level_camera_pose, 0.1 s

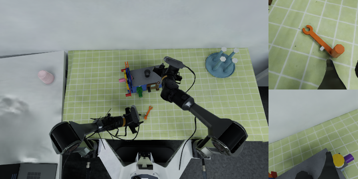R 121 764 384, 7 62 78, 92 25 -29, 41. L -22 951 154, 67 72 19, 30 -2 -95, 36. Camera 999, -5 94 33, 100 6 0
R530691346507562578592525471041 L495738289567572519530498405036

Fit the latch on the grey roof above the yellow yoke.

R530691346507562578593525471041 L498739290568570520529499404036
